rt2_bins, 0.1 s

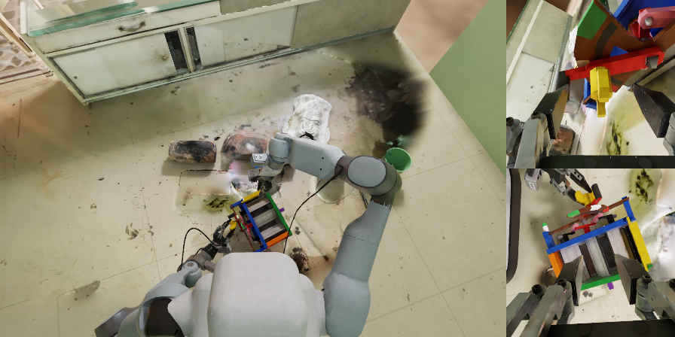R 438 -31 369, -25 23 -94, 96 17 -21, 35. L 346 94 155, 78 -57 -25, -44 -24 -86, 67. Camera 46 15 1509, 41 -2 -91, 0 -100 2

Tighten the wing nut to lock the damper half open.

0 128 128 128 128 128 128 162 128 129 128 128 128 128 85
